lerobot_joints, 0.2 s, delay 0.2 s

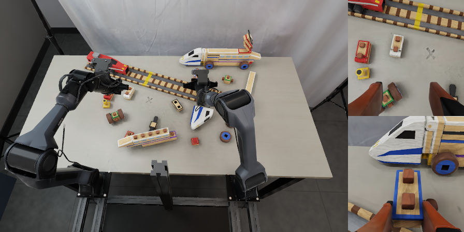R joints 18 126 -63 33 -32 -16, 514 -135 67, 89 7 -45, 7 -100 -2, 31. L joints -16 76 -63 -1 49 -6, 328 217 231, 54 -12 -83, -14 -99 5, 50. Camera -192 -49 903, 50 3 -86, 3 -100 -2
{"right_j1.pos": 17.6, "right_j2.pos": 125.6, "right_j3.pos": -63.0, "right_j4.pos": 32.8, "right_j5.pos": -32.1, "right_j6.pos": -16.5, "right_grip.pos": 31, "left_j1.pos": -15.7, "left_j2.pos": 75.7, "left_j3.pos": -62.7, "left_j4.pos": -0.5, "left_j5.pos": 49.4, "left_j6.pos": -6.5, "left_grip.pos": 51}

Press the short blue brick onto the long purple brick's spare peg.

{"right_j1.pos": 27.5, "right_j2.pos": 124.3, "right_j3.pos": -63.8, "right_j4.pos": 49.8, "right_j5.pos": -39.1, "right_j6.pos": -25.9, "right_grip.pos": 17, "left_j1.pos": -21.3, "left_j2.pos": 84.7, "left_j3.pos": -74.5, "left_j4.pos": 1.4, "left_j5.pos": 51.2, "left_j6.pos": -13.0, "left_grip.pos": 52}
